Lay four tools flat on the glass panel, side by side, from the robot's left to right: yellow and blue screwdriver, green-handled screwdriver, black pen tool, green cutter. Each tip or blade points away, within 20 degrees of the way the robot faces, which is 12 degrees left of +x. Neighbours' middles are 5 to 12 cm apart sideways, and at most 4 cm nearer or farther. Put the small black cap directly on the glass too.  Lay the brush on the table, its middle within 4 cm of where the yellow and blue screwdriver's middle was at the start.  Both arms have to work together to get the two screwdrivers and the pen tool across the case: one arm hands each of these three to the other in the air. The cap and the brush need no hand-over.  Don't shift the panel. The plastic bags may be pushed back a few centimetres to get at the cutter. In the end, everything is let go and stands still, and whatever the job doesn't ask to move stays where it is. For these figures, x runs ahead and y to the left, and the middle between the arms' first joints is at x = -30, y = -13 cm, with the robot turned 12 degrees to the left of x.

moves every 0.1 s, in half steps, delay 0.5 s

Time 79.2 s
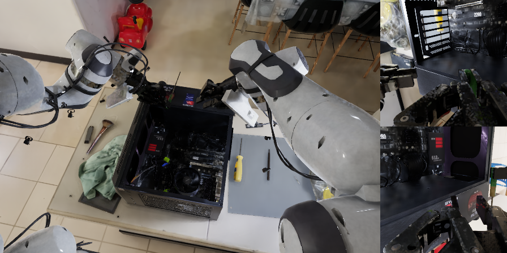C558 R505673382430570512431429513030e553582263 L479678381570570487433571520011e403580286

R487494505500500504500 L516496496498498494490
R484494504500500504500 L519494494
R487498505500500506500 L517496495498498496490
R487498505 L518496497498498494490
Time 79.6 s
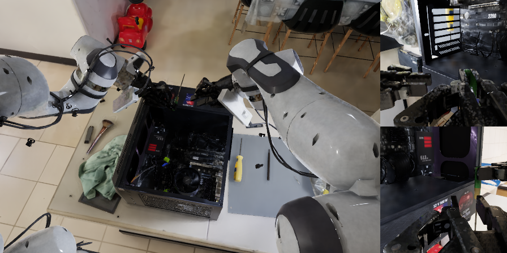C558 R500672383426566513435425512030e553582264 L484678379574566486436575515011e403580287

R487496505502500506500 L517496495498498494490
R491494504 L512496497
R496498502 L506494500
L503496501
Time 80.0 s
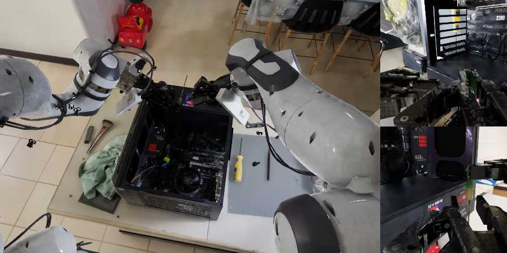C558 R498672384424564513437423511030e552583265 L487678378576564486438577513011e403580287

L503496501
hold
hold
hold
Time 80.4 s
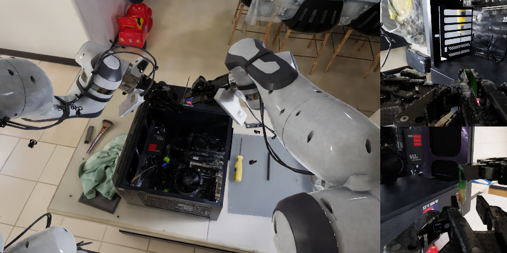C558 R496672385423562514439421511030e552583266 L489678378577562486439579511011e403580288

hold
hold
R492504501
R486510502
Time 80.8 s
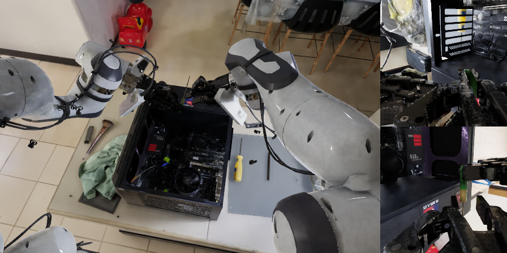C558 R496672385423562514439421511030e552583266 L490677378578561486440579511011e403580287

R480516504
R481516506
R483512505
R487510505
R487508505
R487508505
R487508505
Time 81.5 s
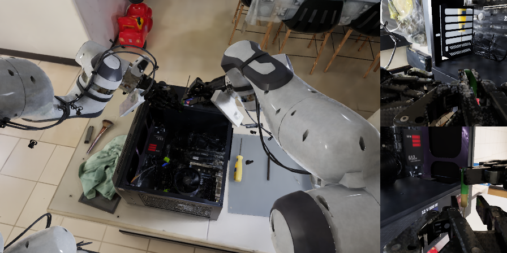C558 R493674385422561514439421511030e551584267 L490677378578561486440579511011e403580287

R491508504
R494504502499500498470
R498500501499500498470
R501498502500500500473
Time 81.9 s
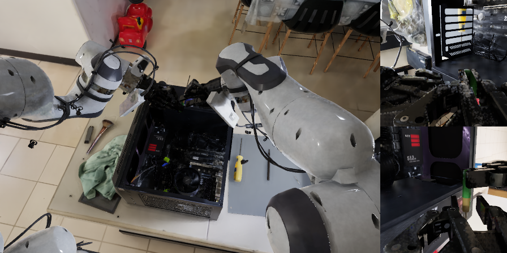C558 R490676385422561514440421511030e551585269 L490677378578561486440579511011e403580287

R501500502500500500483
R500500500500500500488
R500500500500500500488
R500500500500500500488
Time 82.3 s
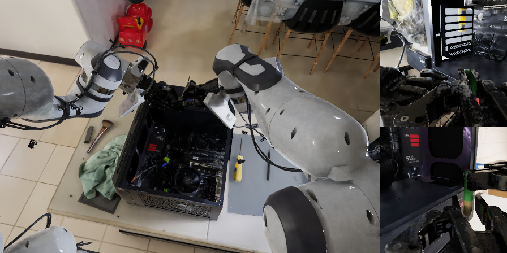C558 R489677386422562514439421511022e550586270 L490677378578561486440579511011e403580287

hold
L500500500498500501520
L500500500498500501520
L500500500500500500520
L500500500500500500510
L496498502
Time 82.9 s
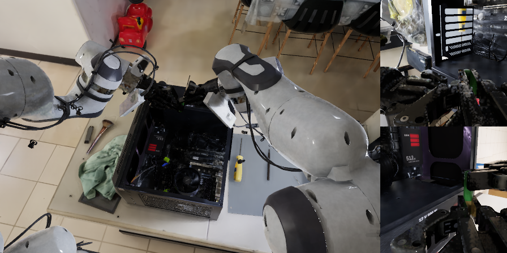C558 R489677386423562514439421511011e550586270 L490677378578561486440579511011e403580287

L494494502
R514492497 L473482507
R527484493 L453472511
R543484483498500494490 L440478518499498507500
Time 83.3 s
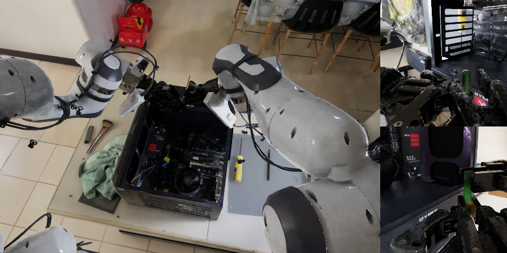C558 R489677386423562514439421511011e550586270 L490677378578561486439579511031e403580287

R548492474498498490490 L448492521496496512500
R544502471497500486490 L456506524495496515500
R544506471497500486490 L453508528495496513500
R546510470497500486490 L450510531495494513500
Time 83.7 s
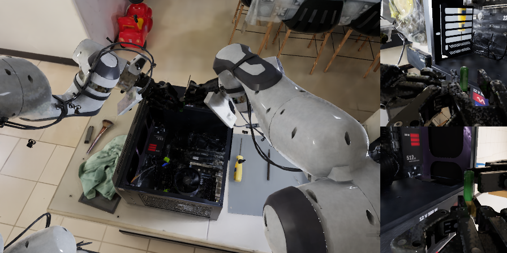C558 R490677386422562514439421511011e550585269 L486675379578561486440579510031e403580287

R546508470497500488490 L452508530496494512500
R548508470497500488490 L453506528497496514500
R546508470497500486490 L453508528495496515500
R546508470498500486490 L452510530495494513505
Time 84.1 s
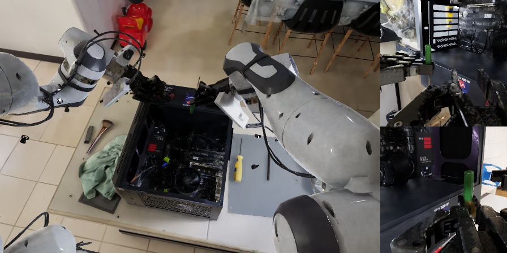C558 R499675382427567513434426512011e552583264 L475674384573567487433574507031e402579285

R544508471498500486490 L452508530496494512505
R546508470497500486490 L451510529497494514505
R546506470497500486490 L453510528497494514500
R546506470497500486490 L456514529497494514500
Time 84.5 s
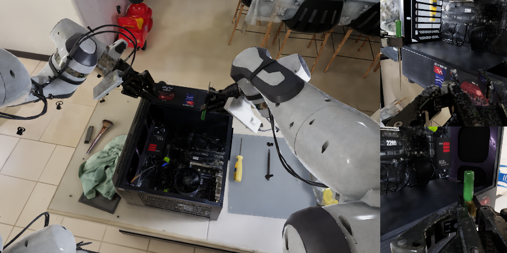C558 R509677377433573512428432513011e554580260 L465676390567574488426567501031e399581288

R546508469497500486490 L454516530496494512500
R546510470498500486490 L454518530497494514500
R547510472499500487490 L453520528497494514500
R546512470497500488490 L455522527497492514500
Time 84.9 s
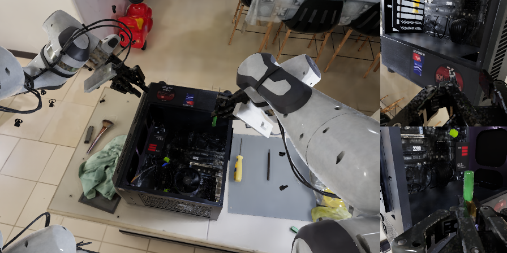C558 R518679371440579510422439514011e555578255 L454678396560579490420560496037e397583292

R544514471497500486490 L457522528497492514500
R541520473497500486490 L457526528499494513500
R541522475498500486490 L457526528499494513500
R541528475498500486490 L457530528499492513505
